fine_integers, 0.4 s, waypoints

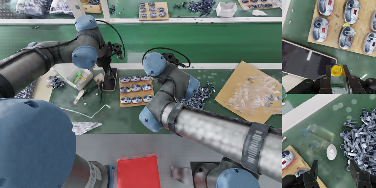R 464 -111 111, 34 -25 -91, -59 -81 1, 54. L 492 170 114, -10 -12 -99, -92 -36 14, 20. Camera 72 2 759, 44 1 -90, 0 -100 -1
46388,-11068,11144,27960,-9017,6120,5407,49155,17006,11442,24723,-16717,-216,2042

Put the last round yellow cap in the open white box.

46442,-11039,11203,27975,-9020,6154,5352,50282,29920,11340,22887,-18652,-277,0
